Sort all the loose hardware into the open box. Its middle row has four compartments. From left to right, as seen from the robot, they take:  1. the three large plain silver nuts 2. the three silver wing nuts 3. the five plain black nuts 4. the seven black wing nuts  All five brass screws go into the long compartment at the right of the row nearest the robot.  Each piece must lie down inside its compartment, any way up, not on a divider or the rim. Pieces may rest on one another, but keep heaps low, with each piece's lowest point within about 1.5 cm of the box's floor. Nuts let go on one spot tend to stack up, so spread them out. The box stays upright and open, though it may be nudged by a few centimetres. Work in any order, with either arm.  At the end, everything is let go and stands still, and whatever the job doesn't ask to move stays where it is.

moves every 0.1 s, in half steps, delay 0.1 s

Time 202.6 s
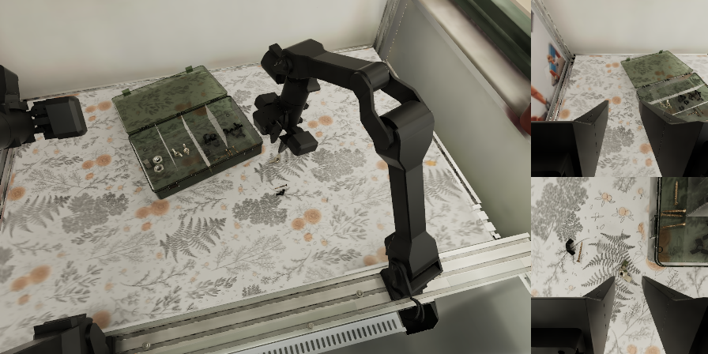C558 R509665379477596487450499586031 L403608353484567573598500521035

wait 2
R500512498498496502500
R500524498497492505500
R500528498494492507500
R498526500496492507500
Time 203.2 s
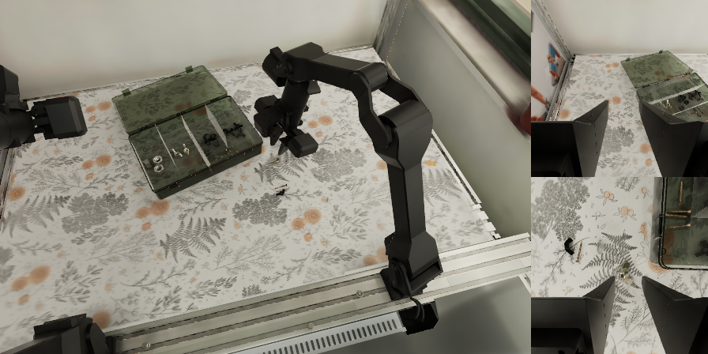C558 R509667379475596485447500585031 L403608353484567573598500521035

R496528499497492505500
R498528500497492505500
R500530500497494503500
R500528502
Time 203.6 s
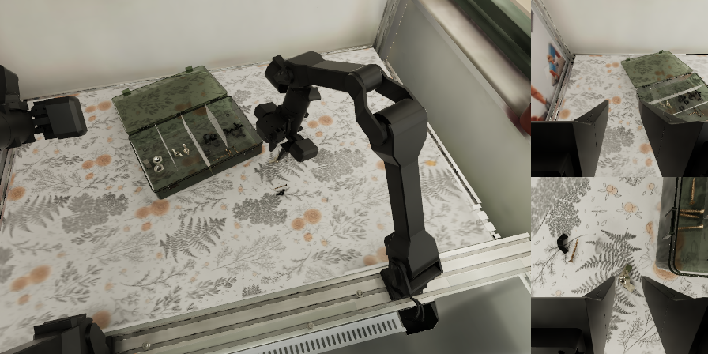C558 R509673379472594481443500582031 L403608353484567573598500521035

R500520500
R500512500
R500508500
R500506500
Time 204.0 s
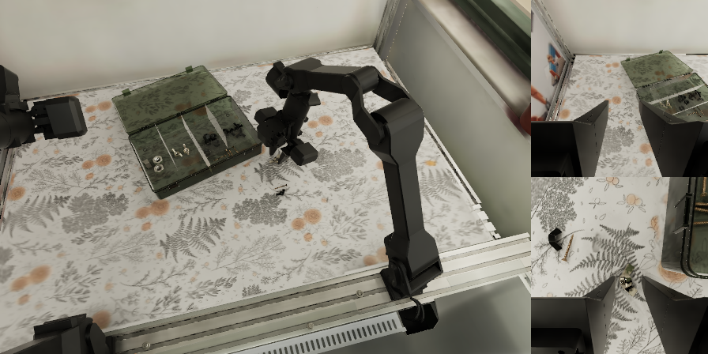C558 R509677379472594480442500582031 L403608353484567573598500521035

hold
R500500500500500500469
R500500500500500500469
R500500500500500500483
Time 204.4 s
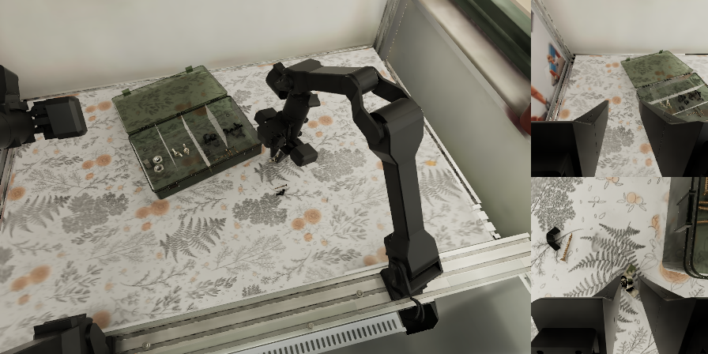C558 R509677379471594480442500582017 L403608353484567573598500521035

R502500502500502500485
R500500502500500500485
R500500500500500500485
R500478498
R501458496
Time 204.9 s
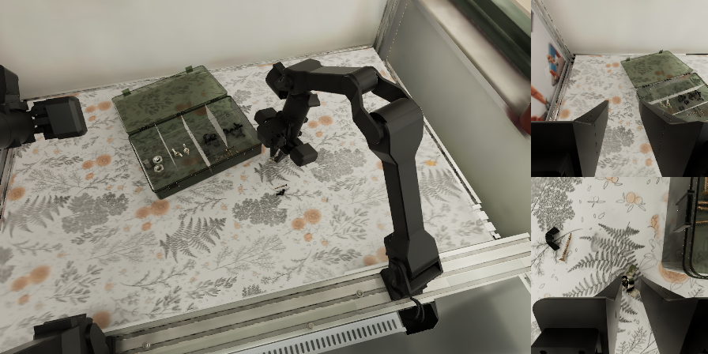C558 R509677379471594480442499582016 L403608353484567573598500521035

R481438502500512502490
R462432504499522504490
R453430502497528505490
R453430502497528505490
